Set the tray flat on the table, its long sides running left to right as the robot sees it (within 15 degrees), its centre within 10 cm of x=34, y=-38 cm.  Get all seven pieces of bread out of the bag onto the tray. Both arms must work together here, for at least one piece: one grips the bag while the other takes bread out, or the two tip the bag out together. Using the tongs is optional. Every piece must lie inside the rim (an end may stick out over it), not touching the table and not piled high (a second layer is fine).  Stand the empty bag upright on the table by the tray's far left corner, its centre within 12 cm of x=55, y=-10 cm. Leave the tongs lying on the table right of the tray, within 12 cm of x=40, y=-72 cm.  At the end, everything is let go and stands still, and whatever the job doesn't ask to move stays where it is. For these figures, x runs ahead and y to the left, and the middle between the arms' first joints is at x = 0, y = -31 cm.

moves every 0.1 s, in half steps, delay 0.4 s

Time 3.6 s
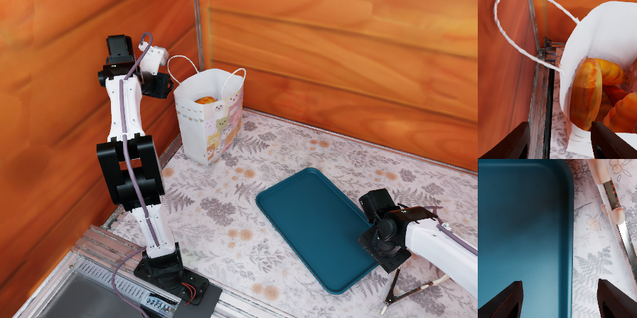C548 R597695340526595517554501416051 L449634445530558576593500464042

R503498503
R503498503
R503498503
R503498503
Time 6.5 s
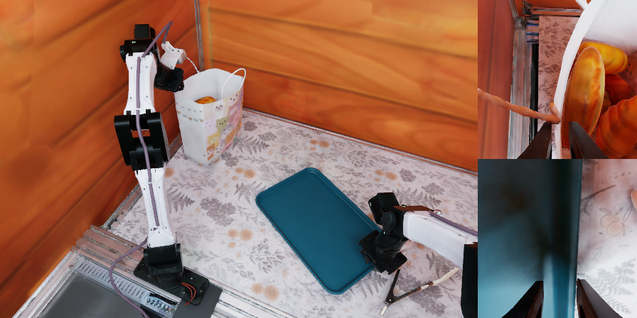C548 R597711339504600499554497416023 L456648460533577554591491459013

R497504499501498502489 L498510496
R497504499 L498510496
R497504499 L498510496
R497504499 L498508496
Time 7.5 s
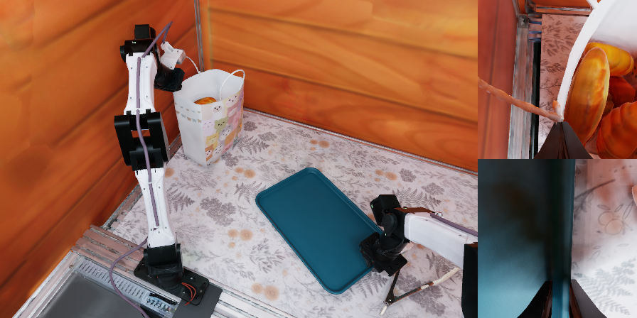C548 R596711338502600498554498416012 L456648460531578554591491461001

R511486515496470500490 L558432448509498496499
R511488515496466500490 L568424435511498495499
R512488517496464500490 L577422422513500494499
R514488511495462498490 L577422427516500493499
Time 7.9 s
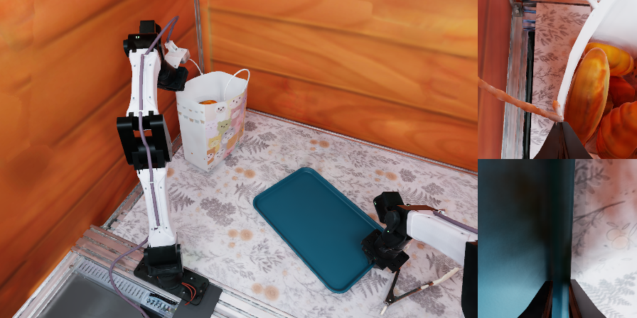C548 R598711340501600500560500420011 L459646456529582550592490462001

R514490511495462498490 L569424433519498494499
R516490511492462497490 L567420442524496494499
R516490512492462497490 L567420449527494492499
R517490510492462497490 L566422451529494492499
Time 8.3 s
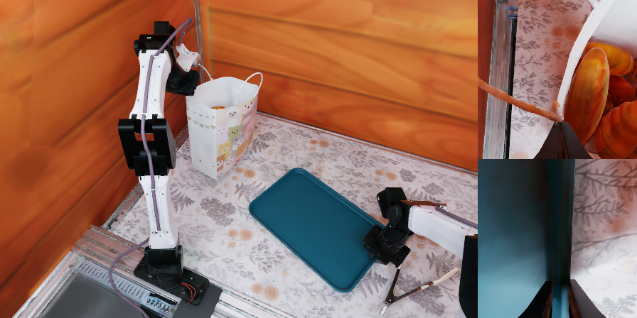C548 R600710344500600501570501428011 L469645446528585545592490462001

R518490507491462495490 L566424451529492492499
R519490505491462495490 L565422454528492490499
R520490506491462495490 L564424457528490490499
R519490503490464493490 L561428456527490488499
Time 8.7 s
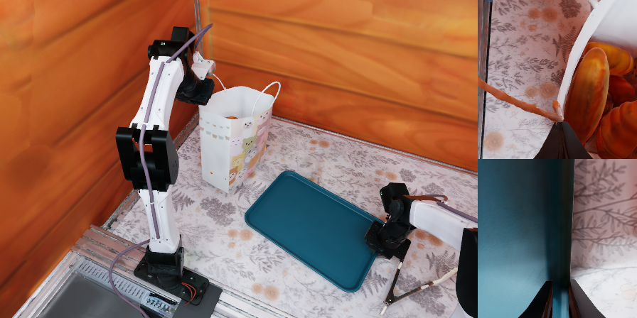C548 R602710349498600502581503441011 L481643432527586543592490463001

R518490501492468492490 L561432454527488488499
R516490497492470492490 L560432452527488488499
R513496494492476492490 L563436450525488487499
R512502493492484491490 L563438450524486485499
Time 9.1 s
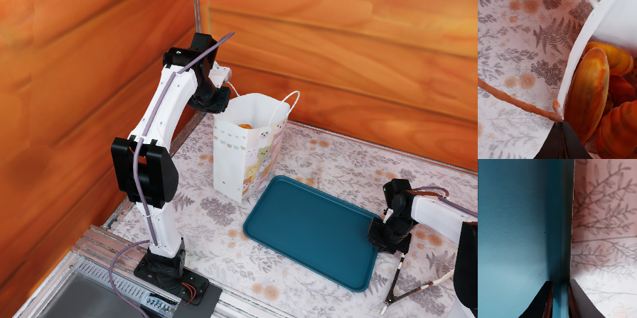C548 R604710352497600503588504453011 L492642421525586544593492464001

R512506493492488491491 L557440451524484485499
R512504493492490491520 L553442451522482486499
R513502490492490491520 L552444449521482484499
R513500490492492491516 L549448448520480485499
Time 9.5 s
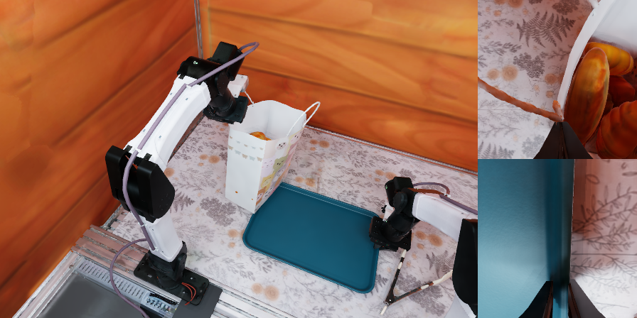C548 R604711353497600503592504461011 L501641412523586546593494464001

R512486493494496492500 L544450446520478485499
R512474493495498493500 L541452445518478486499
R514466492495500493500 L539454446517478484499
R518438492499496494511 L540456447515476485499
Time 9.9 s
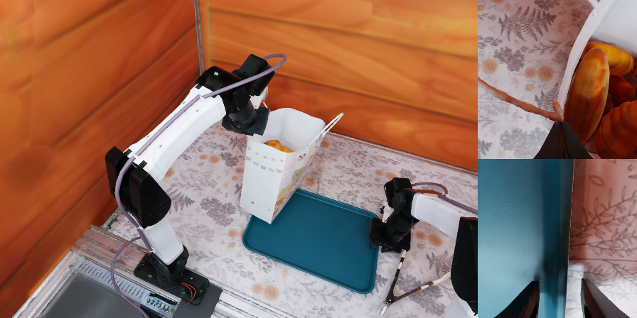C548 R605712352497600501593503464029 L513640402522585549594496466001

R525412491508494492511 L544458450515476485499
R527392492512492493506 L550460454513476485499
R530384489522486490500 L552462455513476485499
R533388486528480490500 L552462455513476485499
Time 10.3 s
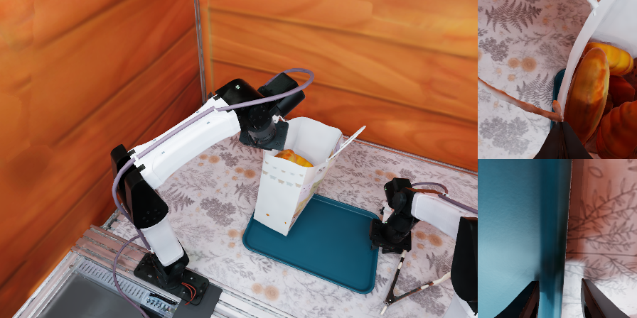C548 R605711351497600499594502465031 L522640390520583552595497469001

R529412481525480491500 L539460470512478484499
R528426470526478491507 L533458475514478483499
R527434466527474492507 L530456478514478483499
R527430466534470494506 L518456492515480485499
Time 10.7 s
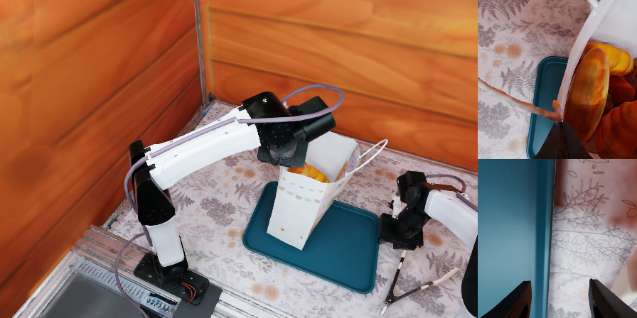C548 R609697351499600509595504471039 L533641377516583553597498474001

R526420480542466492500 L511458504513486485499
R513440494533472494500 L496458517514488487499
R509444500533472496500 L494456520514490487499
R508450503531474497500 L498454520514492487499
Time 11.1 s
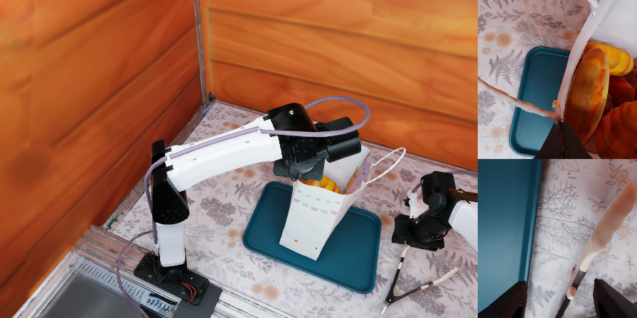C548 R614688345500598521598504480047 L539641370514582555598497479001

R513448499533476496500 L500454520514492487499
R505452507529482496500 L501460517512494488499
R502456510527482497505 L499478513509496492499
R500462509525484498505 L499492507
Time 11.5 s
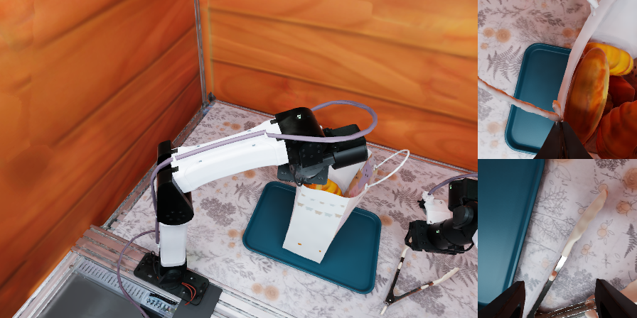C548 R617682342498594533600505492048 L539641369513582555598497481001

R505460507525486498500 L500496504
R503458507524486496500
R501458508524488496500
R501460508524488496500
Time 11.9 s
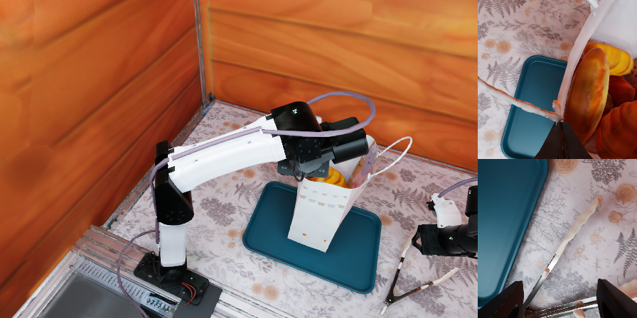C548 R619678340496591541600505500052 L539636371515579560598494483001

R502460505524488496500
R501464508521490497500 L499494498
R499470512518492496500 L499494498
R495474513514494498500 L497494499
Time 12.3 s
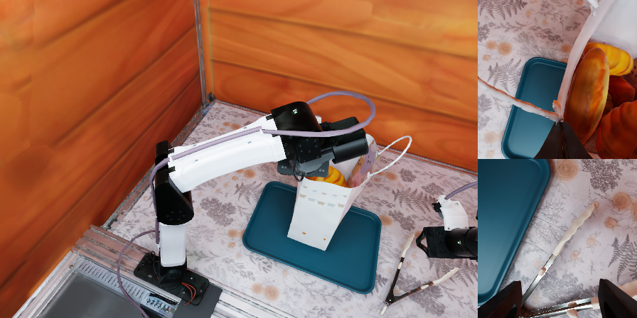C548 R620675340494589546600504504052 L539636371515578560598494484001

R497474512514496498500 L499496498
R497476512514498498500
R499476512514498498500
R500478509512498497500
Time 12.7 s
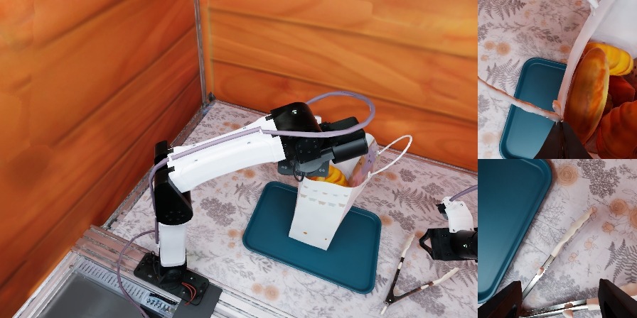C548 R621674339493587549600504508052 L539636371516578561598492484001

R499486507508500499500
R500492504
R502498504
hold
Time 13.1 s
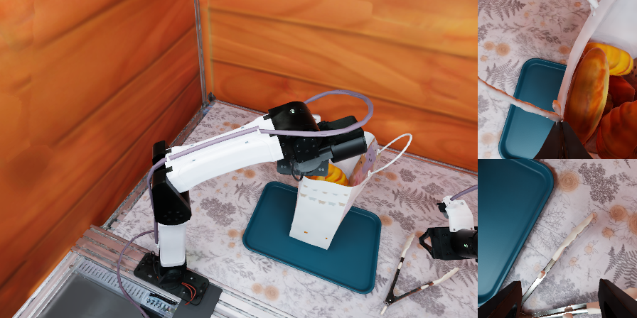C548 R620672340493585552600503509052 L539636371516578561598492484001

hold
hold
hold
R497494499505496496500 L496520486
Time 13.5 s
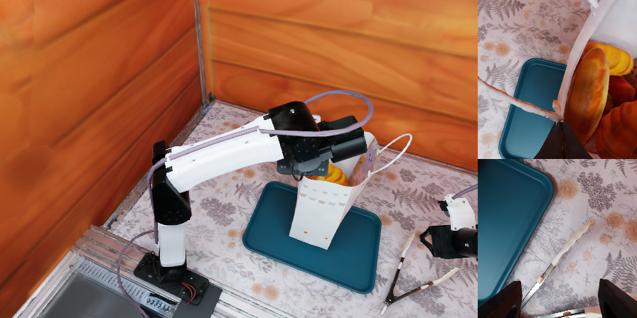C548 R620671341493584554600502509052 L539636371516578561598492484001

R497488497509492490500 L493538475
R493478494516488482500 L489554465
R491470495522482475500 L489552461
R490466498524478470500 L494536467501496493499
R492466501525476467500 L499524477502494490499
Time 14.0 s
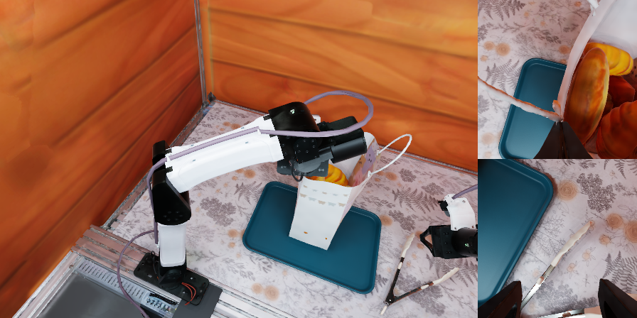C548 R620670341494583555600501510052 L538638371515578560598494483001

R491466504527476466500 L499522483501494493499
R490468502526476465500 L496520486500496496499
R491464504528476464500 L493516490499498498532
R491462504528476464500 L494512492500498500532
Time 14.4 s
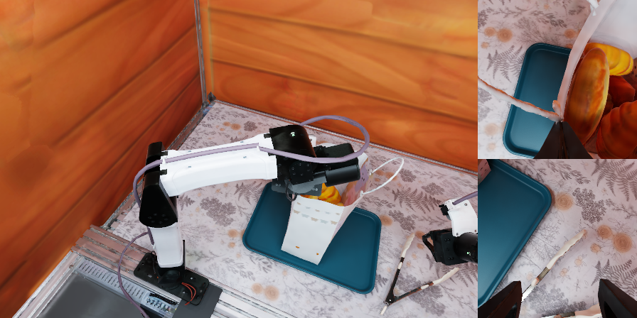C548 R619666339498577563598490515052 L537645366515579560598495482001

R492462506528476464500 L494512492501500502521
R490462507529474466500 L490518491499500507500
R488458507529474466500 L483506486505504511500
R487458506529474466500 L480494478511510515500
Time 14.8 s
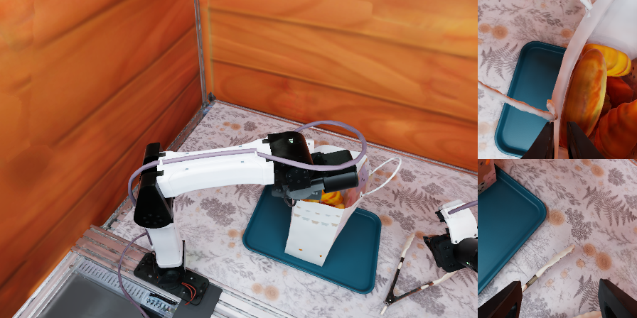C548 R617661338502568573594473523052 L537646364517578561598491484021

R487456506530474465500 L473470468521518519500
R487458506530474465500 L466450467531524521500
R489456505530476465500 L455442476539526524500
R489456505530476465500 L447438488544528525500
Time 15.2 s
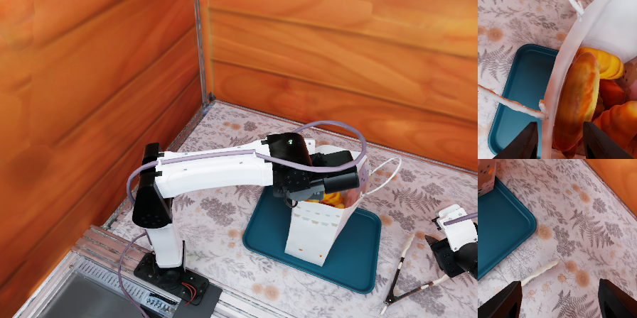C548 R615656337502556583584454528052 L539645363520575562598489482032

R489454505530476465500 L441450504547528527500
R491454504530476465500 L438464514549530531500
R488454503530476465500 L441482519550530535500
R486454502532476464500 L452484521549532533500
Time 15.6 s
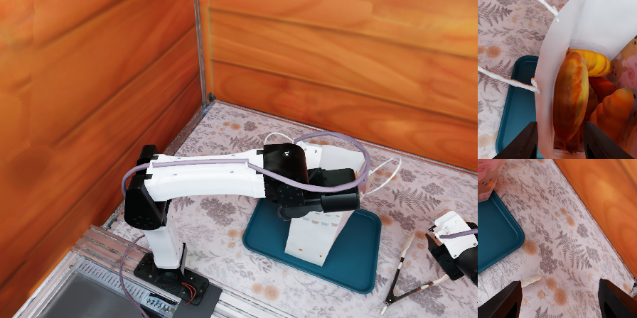C548 R613651336500544590573438530052 L537637357527566570595495468032

R484454503532476464500 L460484519550532528500
R484454503532476464500 L465484520548534525500
R484452503532476464500 L468486521548534525505
R483452501532476464500 L473486523548534525505
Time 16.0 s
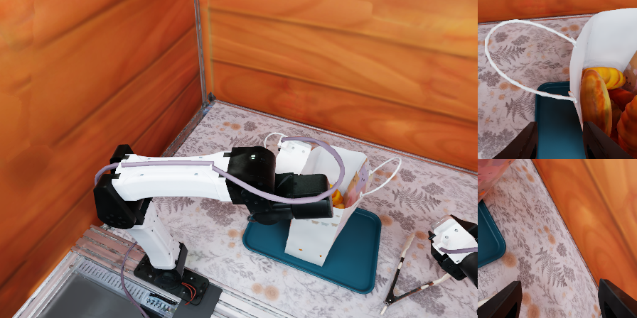C548 R612647336496533594561426528052 L528632359531554578590510457032

R481456502532476464500 L479486522550534524500
R480454500532476464500 L483488525550534524500
R480454500532476464500 L487488525549536522500
R480454500532476464500 L494488522547538523500
